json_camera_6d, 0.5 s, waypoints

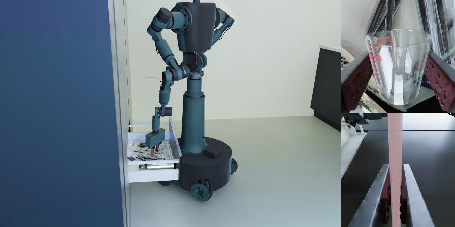R -42 -257 2234, -33 32 -89, 1 -94 -35, 5. L -99 246 1854, -6 94 35, 53 -26 81, 42. Base. Camera 943, 0 -94 -34
{"right": {"position": [-0.042, -0.257, 2.234], "rotation": [0.945, 0.119, -0.304, 0.007, -0.938, -0.345], "gripper": 0.005}, "left": {"position": [-0.099, 0.246, 1.854], "rotation": [-0.845, -0.237, 0.480, 0.531, -0.263, 0.805], "gripper": 0.042}, "base": [0.000, 0.000, 0.000]}

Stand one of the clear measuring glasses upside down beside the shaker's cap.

{"right": {"position": [-0.042, -0.257, 2.234], "rotation": [0.945, 0.118, -0.303, 0.006, -0.938, -0.348], "gripper": 0.003}, "left": {"position": [-0.163, 0.255, 1.833], "rotation": [-0.956, 0.021, -0.293, -0.276, -0.404, 0.872], "gripper": 0.031}, "base": [0.000, 0.000, 0.002]}
